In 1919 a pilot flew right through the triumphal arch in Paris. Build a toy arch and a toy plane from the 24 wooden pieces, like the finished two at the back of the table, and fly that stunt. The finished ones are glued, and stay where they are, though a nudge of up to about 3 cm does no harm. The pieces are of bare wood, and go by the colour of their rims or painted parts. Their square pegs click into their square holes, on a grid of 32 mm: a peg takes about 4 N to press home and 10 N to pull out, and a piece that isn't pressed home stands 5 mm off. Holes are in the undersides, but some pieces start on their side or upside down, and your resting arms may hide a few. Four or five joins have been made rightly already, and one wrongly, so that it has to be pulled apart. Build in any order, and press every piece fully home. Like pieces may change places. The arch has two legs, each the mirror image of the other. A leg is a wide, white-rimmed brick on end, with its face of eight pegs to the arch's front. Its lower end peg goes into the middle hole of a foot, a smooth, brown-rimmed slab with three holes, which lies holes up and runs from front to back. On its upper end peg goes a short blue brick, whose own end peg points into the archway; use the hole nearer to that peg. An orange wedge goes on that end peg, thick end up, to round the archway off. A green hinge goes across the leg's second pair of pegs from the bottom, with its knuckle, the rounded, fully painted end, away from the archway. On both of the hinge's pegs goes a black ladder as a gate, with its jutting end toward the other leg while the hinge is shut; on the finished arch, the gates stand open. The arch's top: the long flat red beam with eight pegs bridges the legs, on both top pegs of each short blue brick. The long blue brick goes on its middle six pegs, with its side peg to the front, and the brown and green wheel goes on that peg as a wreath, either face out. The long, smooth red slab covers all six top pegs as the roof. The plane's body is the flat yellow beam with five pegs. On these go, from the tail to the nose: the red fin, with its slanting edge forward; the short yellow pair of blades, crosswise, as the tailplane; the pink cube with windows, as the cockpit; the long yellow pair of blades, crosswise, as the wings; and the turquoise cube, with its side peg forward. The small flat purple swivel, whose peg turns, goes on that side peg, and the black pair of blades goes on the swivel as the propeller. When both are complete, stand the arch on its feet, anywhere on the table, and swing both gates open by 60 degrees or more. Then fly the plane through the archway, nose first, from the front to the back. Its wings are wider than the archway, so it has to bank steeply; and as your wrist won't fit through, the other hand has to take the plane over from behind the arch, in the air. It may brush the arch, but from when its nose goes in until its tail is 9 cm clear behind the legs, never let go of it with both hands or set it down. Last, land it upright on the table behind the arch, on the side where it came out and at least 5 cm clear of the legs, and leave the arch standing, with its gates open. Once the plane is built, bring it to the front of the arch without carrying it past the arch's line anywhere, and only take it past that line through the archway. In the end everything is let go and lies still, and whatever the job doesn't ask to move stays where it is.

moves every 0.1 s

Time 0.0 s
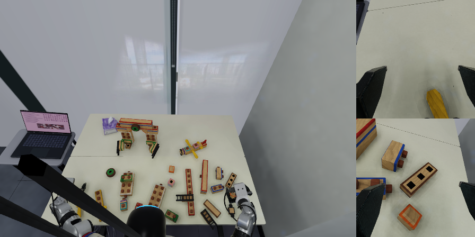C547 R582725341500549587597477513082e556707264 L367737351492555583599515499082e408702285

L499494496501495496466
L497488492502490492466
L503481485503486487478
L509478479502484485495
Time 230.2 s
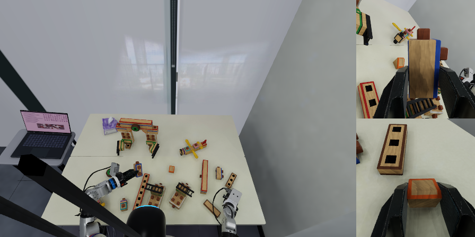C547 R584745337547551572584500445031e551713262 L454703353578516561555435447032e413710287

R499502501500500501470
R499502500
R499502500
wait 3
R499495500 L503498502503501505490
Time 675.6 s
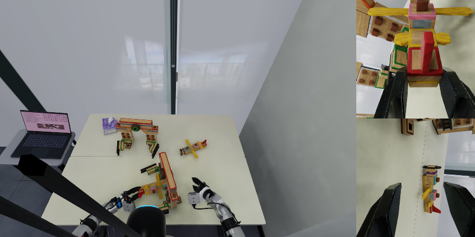C547 R524724347450547573486413547046e560698271 L458733339578520560512588455031e406705275

L500498501
hold
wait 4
L505498501
L511497503
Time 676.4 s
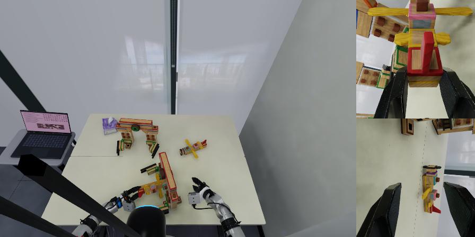C547 R524724347450547573486413547046e560698271 L458732340578519560513589455031e406705275

L519497506501499500490
L524499507
L528502507
L530504507
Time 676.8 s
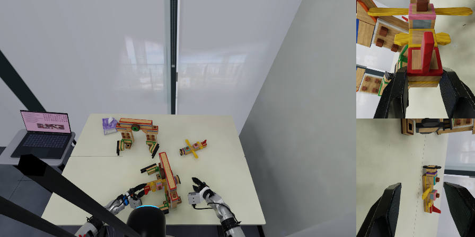C547 R524724347450547573486413547046e560698271 L467730343577517561515589457031e409709277

L530504508
L530504508
L530504507
L527503506
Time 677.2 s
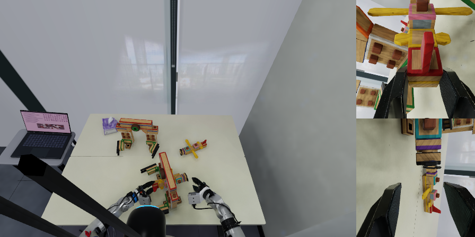C547 R524724347450547573486413547046e560698271 L477730346577517561516588456031e413713282

L520503504
L517504503
L516503503
L515502503
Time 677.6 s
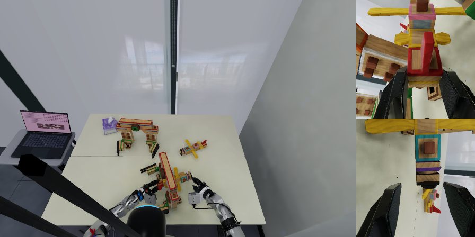C547 R524724347450547573486413547046e560698271 L483730348577517561516588456031e417716285

L511503502
L508503501
L509502501
L509501501
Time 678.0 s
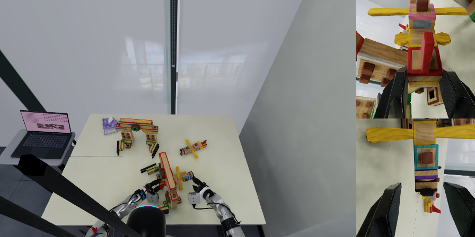C547 R524724347450547573486413547046e560698271 L485731349577518562515588455031e419716286

L511501501
L509501501
L507501500
L504501499
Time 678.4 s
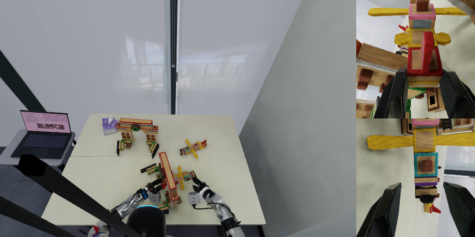C547 R524724347450547573486413547046e560698271 L487731350577518562515588455031e420717287

L503501499
L503500499
L503500498
L503500498
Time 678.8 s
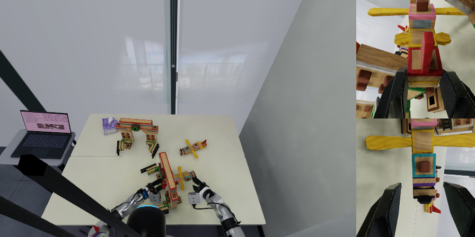C547 R524724347450547573486413547046e560698271 L487731350577519562514588455031e420717288

L502499499
hold
hold
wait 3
R494504510
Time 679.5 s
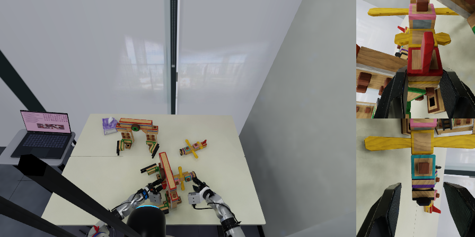C547 R524724347450547573486413547046e560698271 L488731349577519561514589456031e421717288

R490508518501500499500
R490511519
R493515514
R494513512
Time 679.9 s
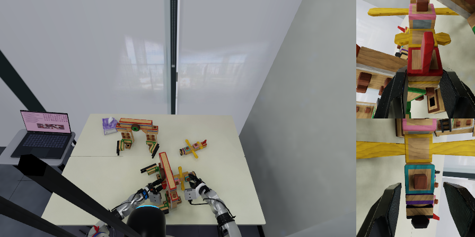C547 R519726353450546573486412545046e557703277 L488731349577519561514589456031e421717288

R495510511
R496508509
R497506507
R497505507
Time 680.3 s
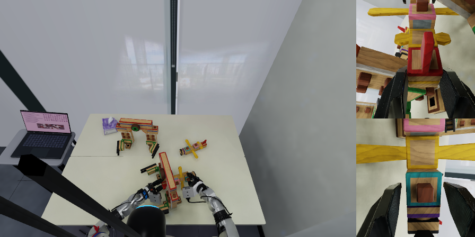C547 R518728356450547573486412546046e556705280 L488731349577519561514589456031e421717288

R497504507
R497504507
R497504507
R498503505500501499460
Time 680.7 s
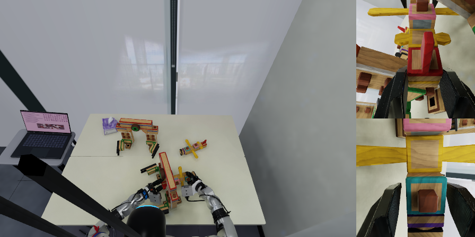C547 R517730358451547573486413546039e554706282 L488731349577519561514589456031e421717288

R499501503500500499460
R500499501501500499468
R499499501501500500470
R500499501501500499470
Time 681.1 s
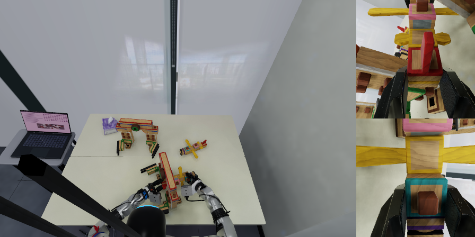C547 R516730358451547573486412546031e554706282 L488731349577519561513589456031e421717288

R500499501500500499470
hold
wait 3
L500500499500501500515
L500501499500501500515
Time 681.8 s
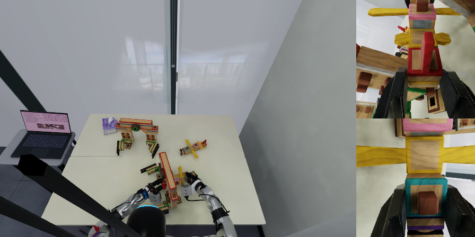C547 R516730358451548573485413547031e554706282 L488731349577518561514589456037e421717288

L500501500500500500513
R499498501 L498504502
R499498501 L498504502
R499498501 L499503500
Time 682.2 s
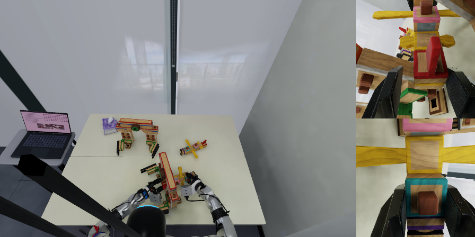C547 R517731358452548573484413547031e554706282 L488730350577517561514589457045e421717288

R499498501 L499502499
L499502499
hold
hold
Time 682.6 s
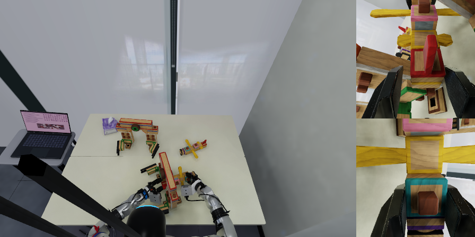C547 R516730358452548573485413546031e554706282 L488731350577518561514589456045e420717287

hold
R506500502 L496499497
R512500504 L492498494
R522500507 L487497490
R529500509 L485494488
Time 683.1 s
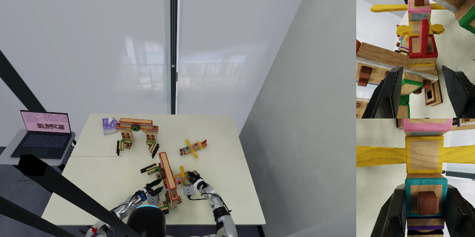C547 R520730360451548573483413546031e554705284 L485731347577520561512589456045e418716285

R536499510 L486488489
R541499510498503501490 L488483491
R538500509497503501490 L491482493
R538498506494508499490 L494489496
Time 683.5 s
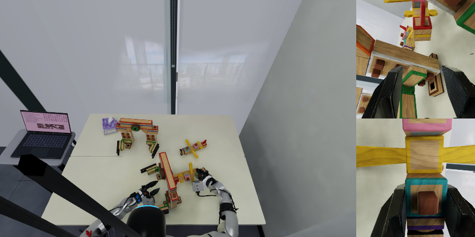C547 R531729364453548574483413546031e555701287 L481728344577519561512589457045e413713282

R540495504491511497490 L498494499
R537493502490512497490 L499498501
R537490501489514498490
R539491498487516499490
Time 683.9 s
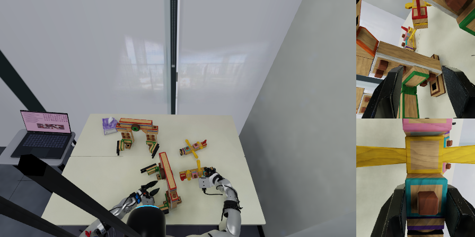C547 R545728365466560573486420559031e556697288 L481726343577518561513589457045e413713282

R539492494485518499490
R535494491484519501490
R530498486483518502490
R525499484483517504490
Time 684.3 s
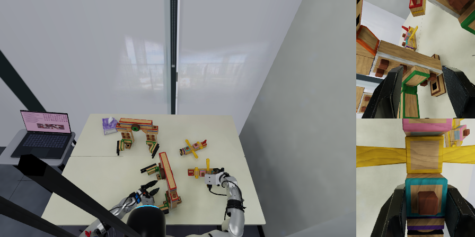C547 R555726362479571567497431573031e557693287 L480726344577518561514589456045e413713282

R521502481483516505490
R518504479482516506490
R514505477482515507490
R513508475481515507490
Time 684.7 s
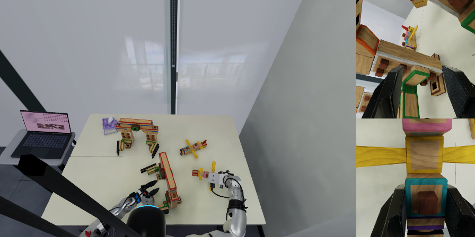C547 R561728355486584552516450585031e558691286 L480726344577518561514589456045e413713282

R510509473481514507490
R508512471481514508490
R505513470481514508490
R503514469481514509490
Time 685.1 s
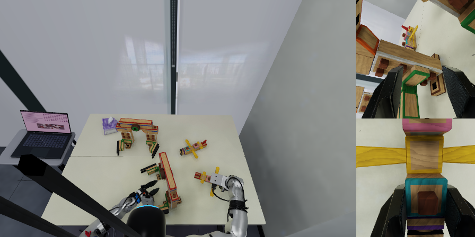C547 R563731347485592536533470589031e559690285 L480726344577518561514589456045e413713282

R502514470481514508490
R501514472483512508490
R501511478486510506490
R501510482489508505490
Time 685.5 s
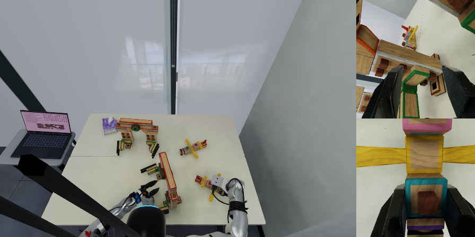C547 R563736339481596522546488588031e559690284 L480726344577518561514589456045e413713282

R502510485491506503490e501494499
R501509487492505503490e501494499
R502509487493505503490
R502509489494505503490
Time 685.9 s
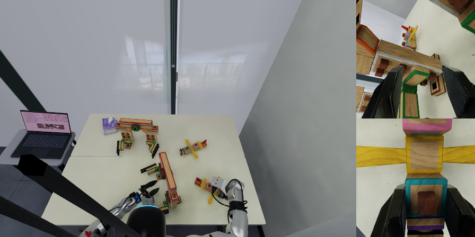C547 R562738336479596516549496587031e559689284 L480726344577518561514589456045e413713282

R502507490495505502490
R503508489494505502490
R502508489494505502490
R502505492496504502490
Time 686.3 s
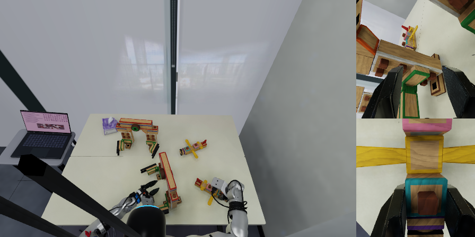C547 R562740335478597514552499586031e559689284 L480726344577518561514589456045e413713282

R502504494497503501490
R502503495497502501490
R503502495497502501490
R503502495
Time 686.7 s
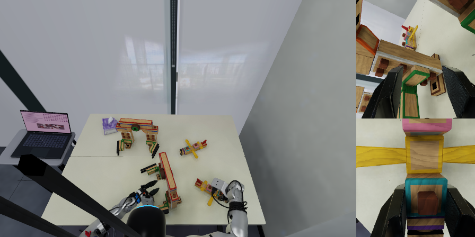C547 R562741334478597512553502585031e559689284 L480726344577518561514589456045e413713282

R502501497
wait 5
R500504500
R500508500
R500510501
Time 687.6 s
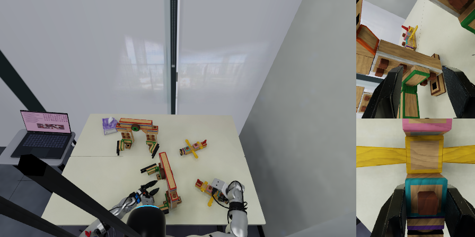C547 R562742333477597511554503584031e559690284 L480726344577518561514589456045e413713282

R501510500501500499490
R502507500
R502506500
R501507501
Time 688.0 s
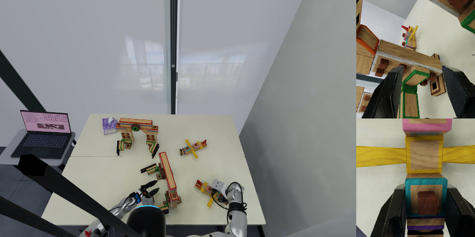C547 R562744333477596512554503584031e559691284 L480726344577518561514589456045e413713282

R500508501
R501506500500499499515
R502504499500499499515
R502502499500499499513
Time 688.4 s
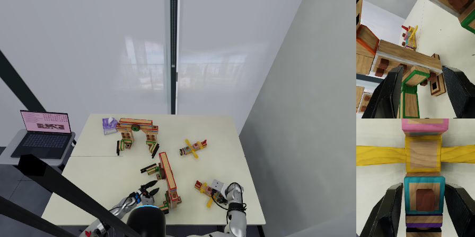C547 R562746333476596512554502584043e559692285 L480726344577518561514589456045e413713282

R501502499
R501502499
R501503499
R501502499
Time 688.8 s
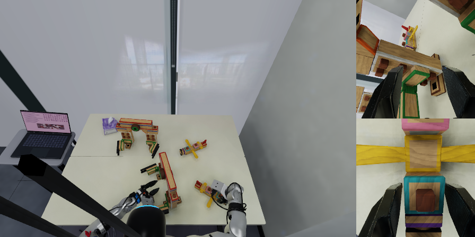C547 R562746333476596512553502585044e559692285 L480726344577518561514589456045e413713282

hold
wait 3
R501496500
R501491499
R502483499
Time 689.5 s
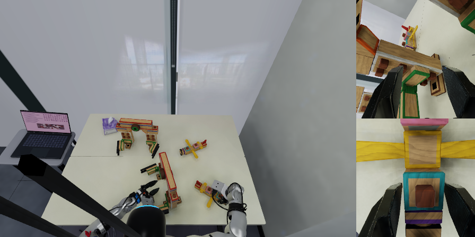C547 R563745333478597512554502584044e559691284 L480726344577518561514589456045e413713282

R502477499
R501470499
R500464500
R501455500
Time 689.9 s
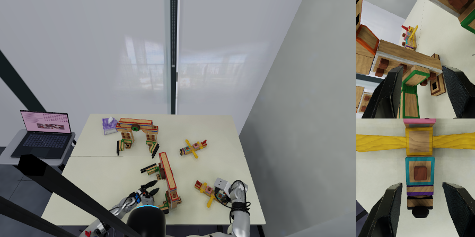C547 R565735332479597511554502584044e560686283 L480726344577518561514589456045e413713282

R501449499
R500464499e500478498
R498482499e500487499
R497497498
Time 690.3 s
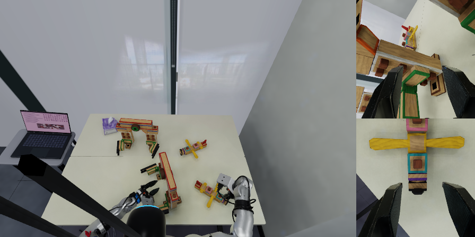C547 R566724332478597512554502584044e560680282 L480726344577518561514589456045e413713282

R498500500
R498499500
R498499501
R498498501
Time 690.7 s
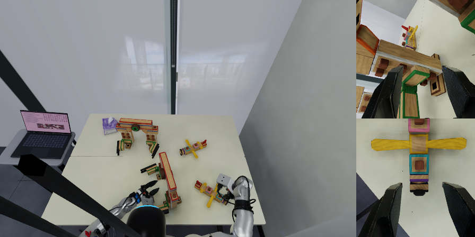C547 R566724332478597512554502584044e560680282 L480726344577518561514589456045e413713282

hold
hold
hold
hold
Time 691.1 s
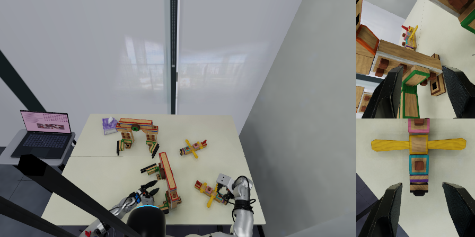C547 R565724332477597512554502584044e560680282 L480726344577518561514589456045e413713282

hold
hold
hold
hold
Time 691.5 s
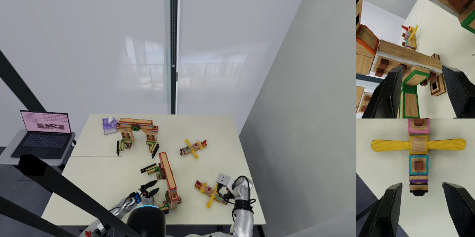C547 R565724332477597512554502584044e560680282 L480726344577518561514589456045e413713282

hold
hold
hold
hold
